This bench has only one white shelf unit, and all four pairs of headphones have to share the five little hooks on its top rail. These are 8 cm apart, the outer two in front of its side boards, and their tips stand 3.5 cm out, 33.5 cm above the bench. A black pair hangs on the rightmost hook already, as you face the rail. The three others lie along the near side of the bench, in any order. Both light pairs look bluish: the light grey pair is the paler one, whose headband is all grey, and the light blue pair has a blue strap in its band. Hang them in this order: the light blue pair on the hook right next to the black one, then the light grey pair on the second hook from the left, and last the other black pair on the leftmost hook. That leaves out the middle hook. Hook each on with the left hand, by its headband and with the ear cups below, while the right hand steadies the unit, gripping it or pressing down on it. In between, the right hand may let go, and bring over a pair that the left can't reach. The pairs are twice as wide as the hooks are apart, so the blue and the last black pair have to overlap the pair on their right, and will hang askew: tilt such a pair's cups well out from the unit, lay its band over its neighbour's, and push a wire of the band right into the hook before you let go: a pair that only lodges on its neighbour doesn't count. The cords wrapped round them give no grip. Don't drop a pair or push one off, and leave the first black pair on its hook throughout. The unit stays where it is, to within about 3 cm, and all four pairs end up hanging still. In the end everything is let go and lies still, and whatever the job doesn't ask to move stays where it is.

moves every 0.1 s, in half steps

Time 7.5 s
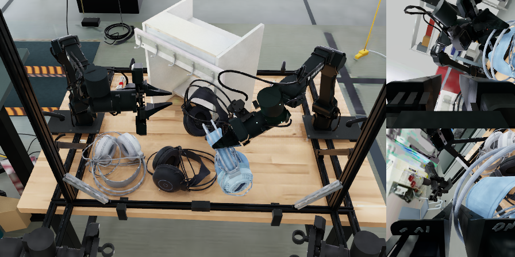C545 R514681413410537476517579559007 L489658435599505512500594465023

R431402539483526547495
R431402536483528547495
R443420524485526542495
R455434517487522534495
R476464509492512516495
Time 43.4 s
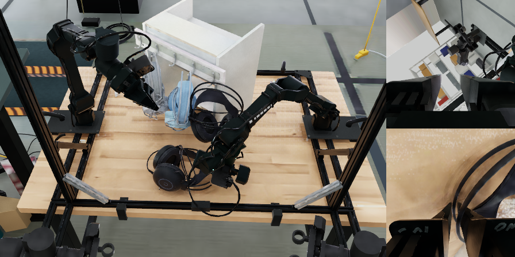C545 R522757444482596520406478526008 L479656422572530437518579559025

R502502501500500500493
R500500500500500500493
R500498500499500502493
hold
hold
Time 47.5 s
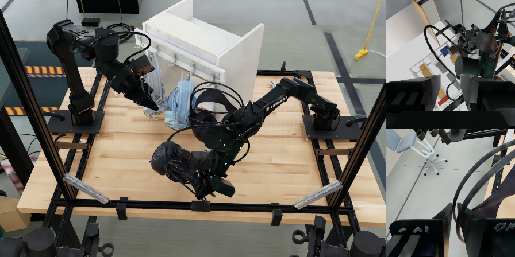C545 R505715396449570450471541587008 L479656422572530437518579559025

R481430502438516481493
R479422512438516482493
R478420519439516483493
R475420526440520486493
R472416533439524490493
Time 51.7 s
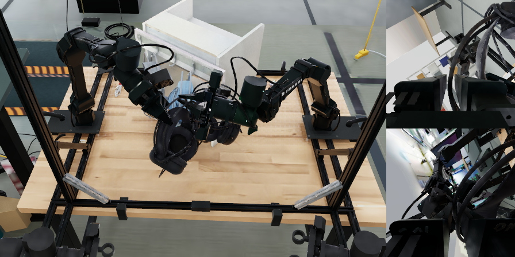C545 R493657435404488526477587456008 L489659411565534432516581556010

hold
hold
L499498502500500500491
L502500501500498500491
L500500500500500500494
L501500503500500500494
L500500500500500500494
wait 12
R502500501498500499514
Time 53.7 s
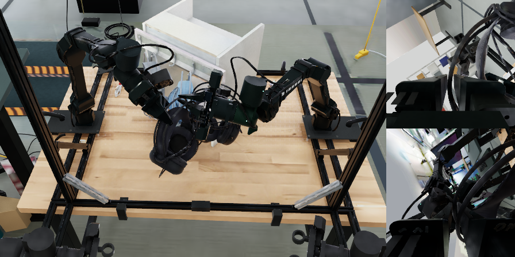C545 R493657435404488526477587456009 L489659411565534432516581556008

R501500503500500500506
R514502498500500500512
R527508490500500500506
R542508484501500498507
R548508487
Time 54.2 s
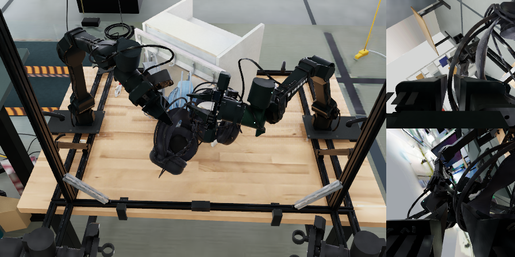C545 R499658433404488525477586455022 L489660411565535433515581557008

R553510494
R556512497
R549510514519502487500 L483496508499488517494
R541510525538500475500 L467492515498478534494
R532510537553500467500 L452492546503472546494
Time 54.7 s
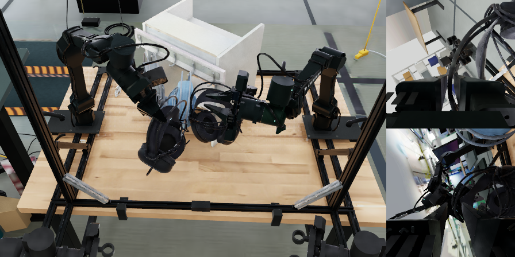C545 R511660436403494524487595471023 L484658413565544438498582557008

R528512539558502465500 L449496573508470550494
R526510540562502465505 L452506599515476544494
R526510543562502465505 L457510608516482536494
R527512541562500465506 L459516609516484532494
R531510538562500465500 L453516606513484530494
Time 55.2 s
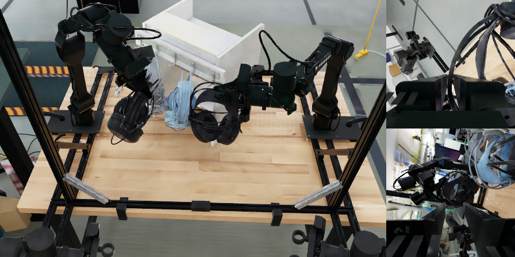C545 R518662446404510525516596524029 L473660439556571457461568562008

R532510535562500465505 L449514606508482526494
R535510534562500465500 L447514606506478520494
R539512535562500465505 L448514604505474513494
R539510535562500465500 L450514605506472507494
R536510536562500465505 L453518606505478498494
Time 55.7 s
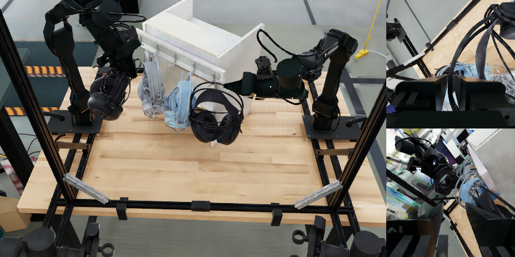C545 R527664454408522533540561569036 L460663465554579471441560555008

R534508540562500465500 L455522607506482492494
R527510546561504464500 L457532603510492483494
R521508551560506466500 L460538601513500477494
R505508551554508470500 L469538578515508476494
R496508551546510473500 L476534557517512477494
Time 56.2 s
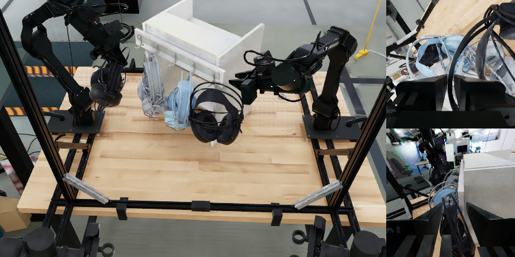C545 R532666466417527549552508585038 L450670489567571480450564559008

R495504531525506483500 L487522527510510487494
R499502511507502494500 L498508510
hold
hold
hold
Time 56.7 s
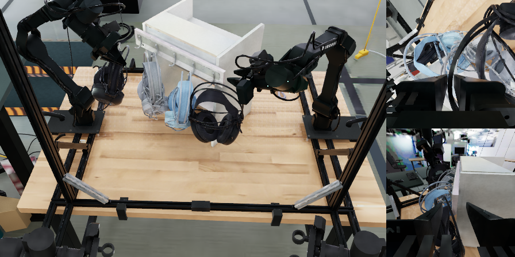C545 R531666469419527552554499584038 L449672491569569480454564562008

hold
R490504507500504500500
R481506518502510501500
R475508521502512501500
R477506522499512502500
R476508520500512500495
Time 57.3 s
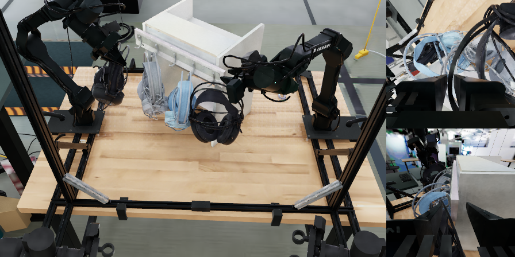C545 R526668473424527559561499580038 L449672491569569480454564562008

R475506521502514501495
R486504511502508501483 L506502511
R496502505500502500486 L516504523
R502498501500500500472 L520506524
R499500502500500500479 L519506522
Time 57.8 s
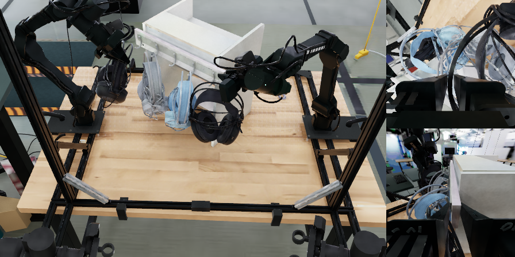C545 R524669475426526562564499577015 L452673495569569480454563562008

R500500500500500500486 L519506522
R502498501500500500486 L518506519
R500500500500500500486 L513512515
L509516513
L507518514499500497494
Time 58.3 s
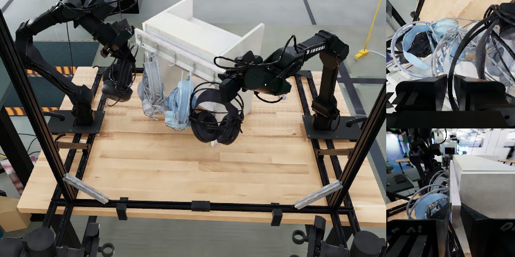C545 R524669475426527562564499577015 L455675500569569481454563562008

L503518512499500493494
L501518512499500488494
L499516513500500487494
L498512514500500485494
L498512514500500485494
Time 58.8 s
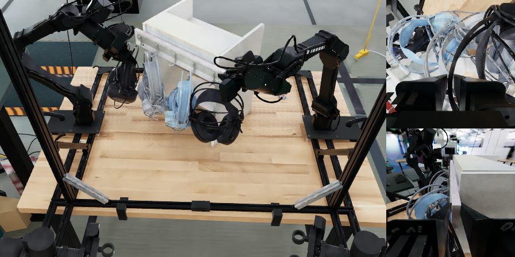C545 R524669475426527562564499577015 L455679503577561480462568562008

L498508508500500491494
L501506503
hold
hold
hold
L500502500499500497494
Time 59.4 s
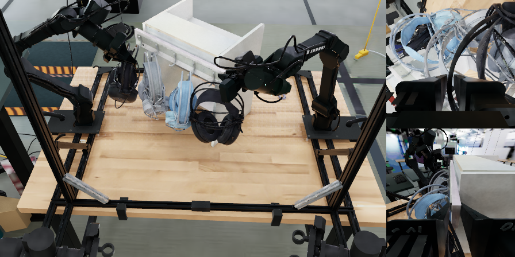C545 R524669475426527562564499577015 L455679504579558480464570562008

L502502501502500492494
L504504502501500489494
L500500500500500500494
L500500500500500500494
hold
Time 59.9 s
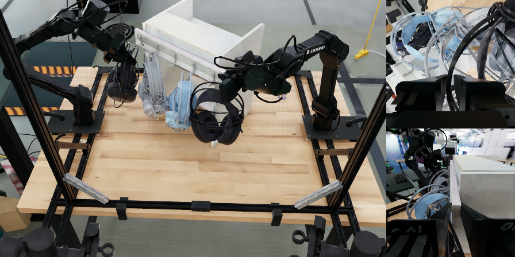C545 R524669475426527562564499577015 L455679504581556481466571562008

hold
hold
hold
L500498500500500500514
L500500500500500500510
L500498500501500498508
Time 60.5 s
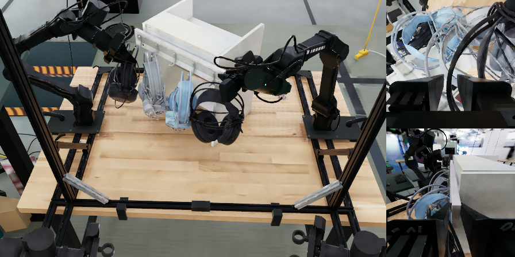C545 R524669475426527562564499577015 L455679504581555481467571562017

hold
hold
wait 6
L491494500500500500505
L483488503500500500505
L478484505498500499505
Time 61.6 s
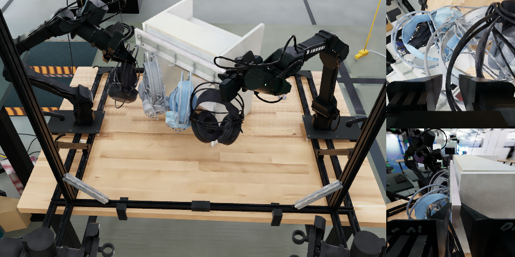C545 R524669475426527562564499577015 L454678504581556481466571562022

L475482506
L468478507
L464474507
R500500500500500500526 L462474507
R500500500500500500526 L463472509
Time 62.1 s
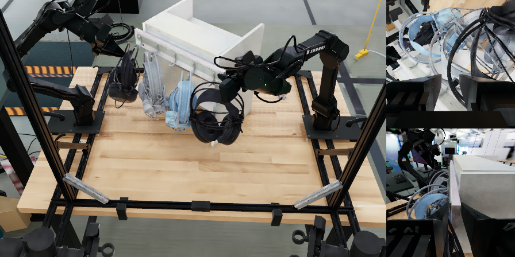C545 R524669475426526562564499577027 L445672506582555482467571562023

R515494487500492500521 L478482505
R528490473499486502505 L494494499
R536488466499482502500
R535488468500482500500
R522492481498490499500
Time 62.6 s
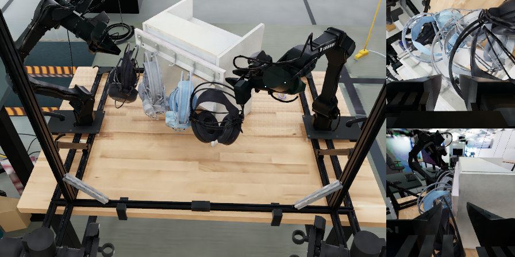C545 R531666469419526553555499584040 L443671506582554481467571563023

R507498494
hold
hold
R498500495
R499500497
hold
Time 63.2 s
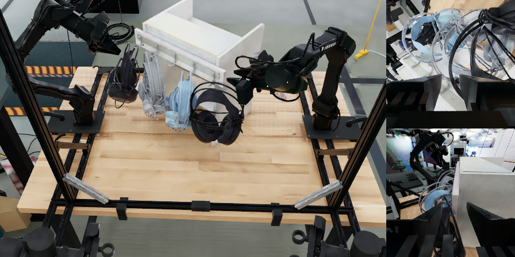C545 R531666469419526553555499584040 L443671506582554481467571563023

hold
hold
hold
hold
hold
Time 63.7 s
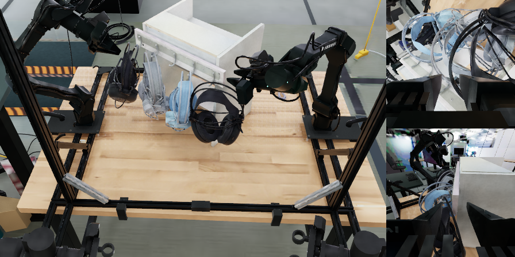C545 R531666469419526553555499584040 L443671506582554481467571563023

hold
hold
hold
hold
hold
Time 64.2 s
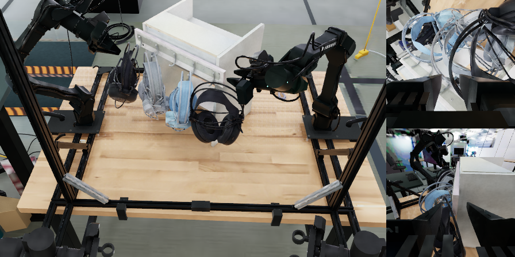C545 R531666469419526553555499584040 L443671506582554481467571563023

done
